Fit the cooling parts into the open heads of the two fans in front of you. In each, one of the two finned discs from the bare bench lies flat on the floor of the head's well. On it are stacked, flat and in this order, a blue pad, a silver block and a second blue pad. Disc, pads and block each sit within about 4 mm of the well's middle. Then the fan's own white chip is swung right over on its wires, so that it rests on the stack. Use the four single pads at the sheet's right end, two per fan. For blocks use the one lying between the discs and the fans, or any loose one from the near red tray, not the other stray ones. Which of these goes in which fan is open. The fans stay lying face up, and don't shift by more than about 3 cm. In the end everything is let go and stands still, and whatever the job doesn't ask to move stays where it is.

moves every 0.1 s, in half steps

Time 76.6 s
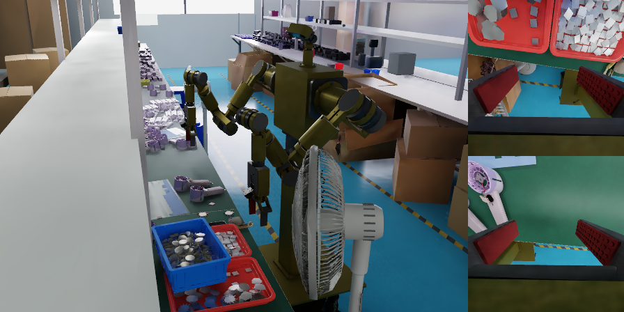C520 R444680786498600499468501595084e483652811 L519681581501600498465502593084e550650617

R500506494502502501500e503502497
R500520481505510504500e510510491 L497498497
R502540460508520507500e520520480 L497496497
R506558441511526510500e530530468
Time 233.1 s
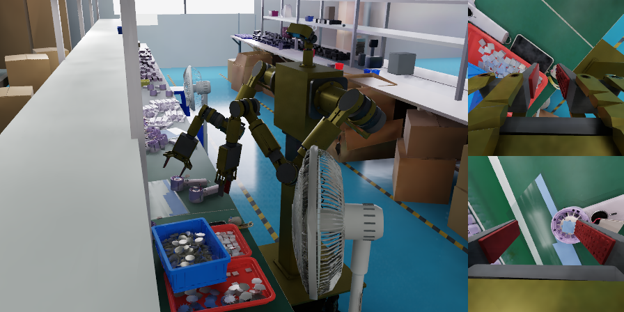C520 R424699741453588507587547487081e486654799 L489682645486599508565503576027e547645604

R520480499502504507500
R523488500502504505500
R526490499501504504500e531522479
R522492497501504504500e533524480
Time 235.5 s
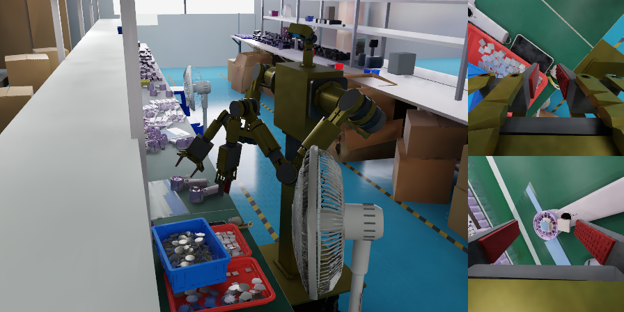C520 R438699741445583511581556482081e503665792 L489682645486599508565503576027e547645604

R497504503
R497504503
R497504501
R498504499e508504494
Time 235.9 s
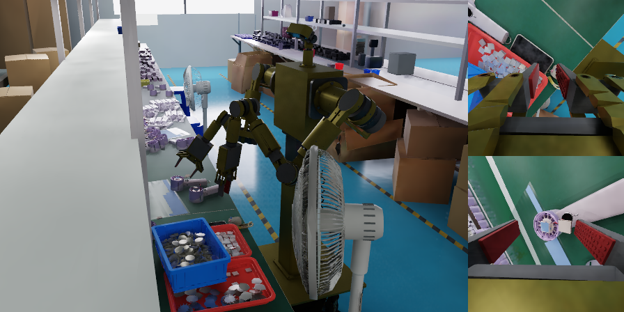C520 R437700741445583512581556482081e504666793 L489682645486599508565503576027e547645604

R498504499e510504495
R497504501
R497504501
R497504501
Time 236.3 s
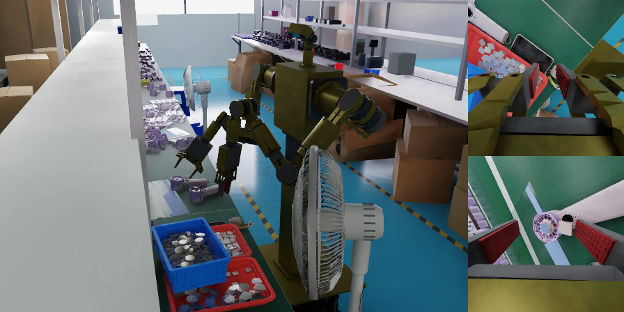C520 R436701741445583511581556482081e505666793 L489682645486599508565503576027e547645604

R497504501
R497504501
R497504501
hold
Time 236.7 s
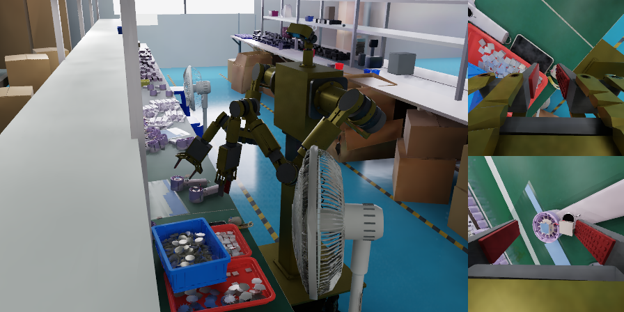C520 R436702741445583511581556482081e505666793 L489682645486599508565503576027e547645604

hold
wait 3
R495496502500502500500
R490492505
R489486502
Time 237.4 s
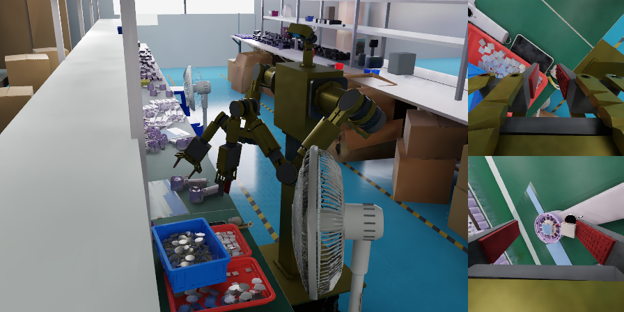C520 R434701742445583512580556481081e504666793 L489682645486599508565503576027e547645604

R489484500
R490482499
R490482499
R488482498
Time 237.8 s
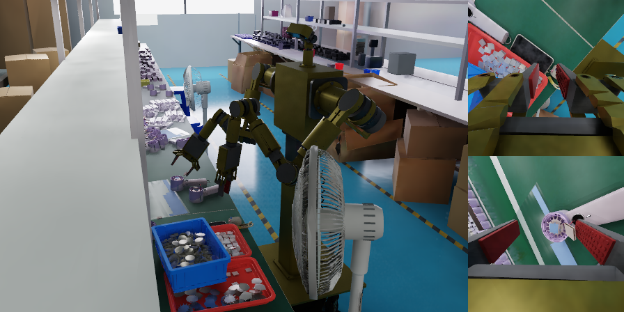C520 R432698742445583512580556481081e502664792 L489682645486599508565503576027e547645604

R488482498
R492488497
R498496499
hold
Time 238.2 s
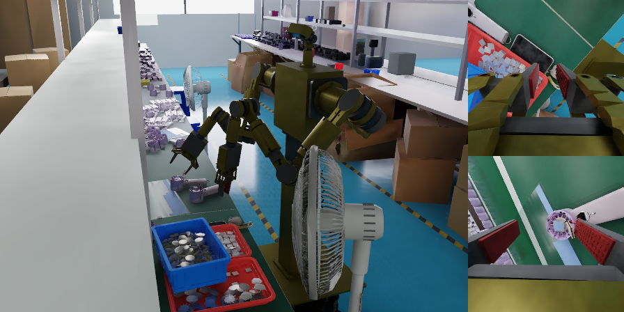C520 R431696742445583512580556481081e500663791 L489682645486599508565503576027e547645604

hold
R492496497
R483492494
R479496494497502490500
R480502497495502483500
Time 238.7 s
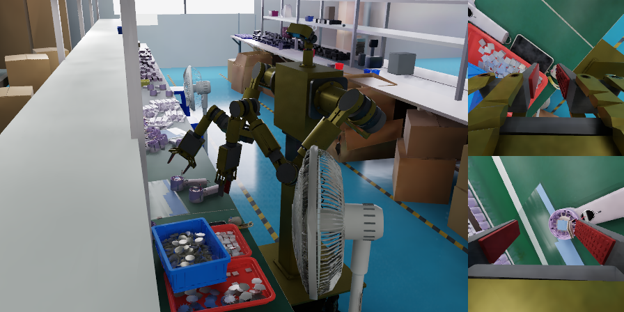C520 R428696742449585512583552480081e498661789 L489682645486599508565503576027e547645604

R485500499498500489500e467476503
R487502500497500490500e464478511
R482504502498500489500
R482504502498500489500
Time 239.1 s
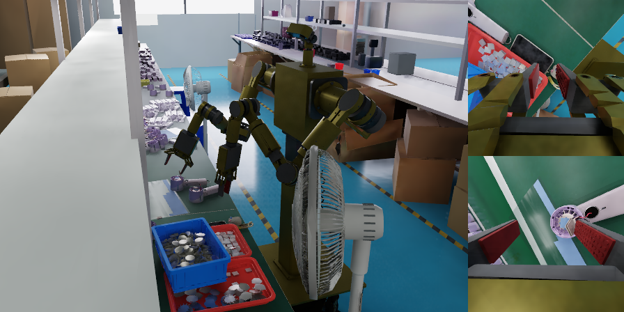C520 R425696741457590510587544479081e492656789 L489682645486599508565503576027e547645604

R487506500497500490500
R489508500497502490500
R489508500497502490500e473480510
R490506499498500493500e472480513
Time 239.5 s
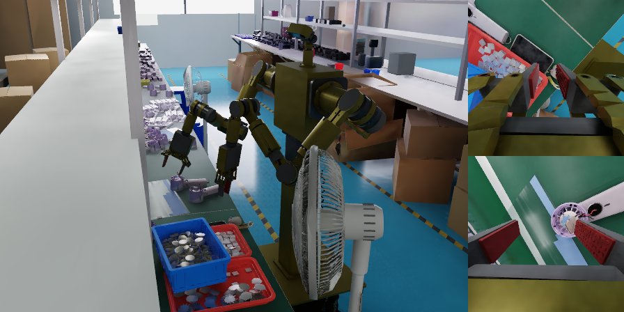C520 R424698740463593508590537478081e489654790 L489682645486599508565503576027e547645604

R492500504
R496502501499500496500
R496506501498500493500
R496506501
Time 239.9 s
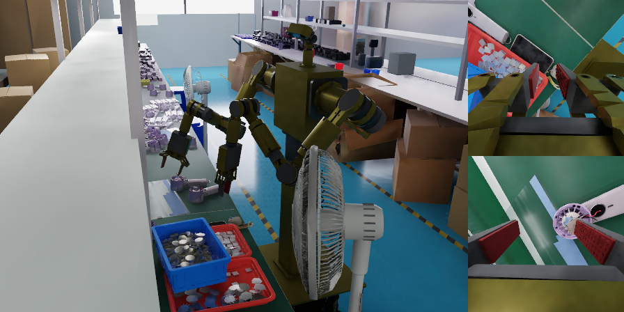C520 R422699741467594507591534478081e486651791 L489682645486599508565503576027e547645604

R496506501499500496500
R496506501498500495500e483486511
R496504501e483486513
R494502504501500496500
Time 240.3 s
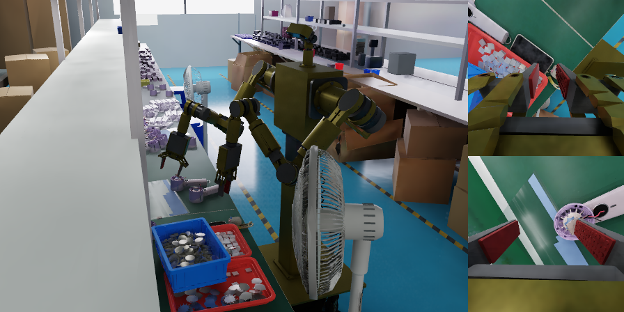C520 R421700741470595507592531478081e484650792 L489682645486599508565503576027e547645604

hold
R498502499
R498504499499500497500
R498504499
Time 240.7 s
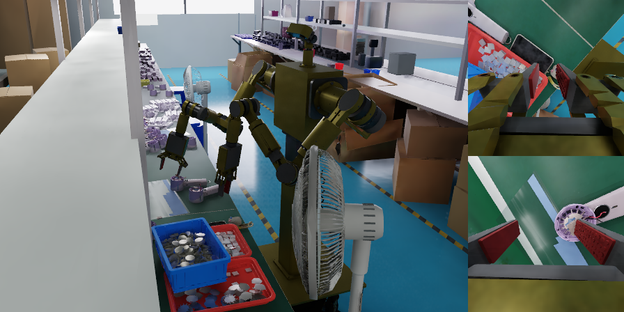C520 R421701741472596507593529478081e483649792 L489682645486599508565503576027e547645604

R498504499499500497500
R500506500499500496500e488492509
R499504502e488490510
R495502502499500497500
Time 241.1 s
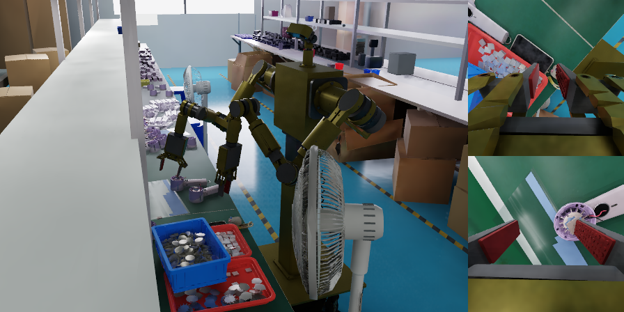C520 R421702741474596506594527478081e482647793 L489682645486599508565503576027e547645604

R497504501
R497504501499500497500
hold
hold
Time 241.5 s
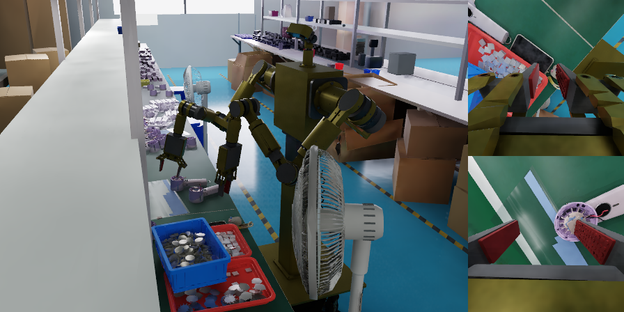C520 R421703741476597505594525478081e481647793 L489682645486599508565503576027e547645604

hold
hold
hold
R500502500
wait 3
R500506500
R500506500
R498504499
